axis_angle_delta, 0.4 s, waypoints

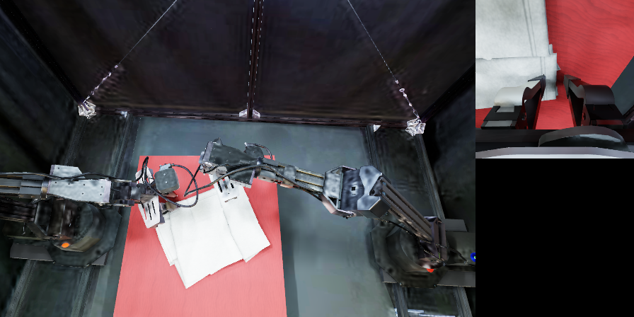R 140 62 108, 12 -11 -99, 92 38 8, 22. L 78 199 104, 21 -51 -83, 92 38 0, 25. Camera -154 21 848, 45 1 -89, 6 -100 1

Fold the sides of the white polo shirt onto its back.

right position: -0.4 0.0 -0.9; rotation: -0.61 0.01 0.79 0.9; gripper: 2.2
left position: -0.1 0.1 -0.9; rotation: 0.97 0.05 -0.24 0.9; gripper: 2.5
